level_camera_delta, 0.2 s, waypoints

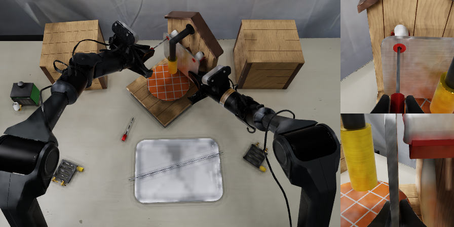R 65 722 496, -66 19 72, 74 0 68, 4. L -68 650 525, 65 46 60, 68 0 -73, 10. Camera 852, -1 89 45, 100 1 0

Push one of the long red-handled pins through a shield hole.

R500501499500500500496 L506500503500501500490
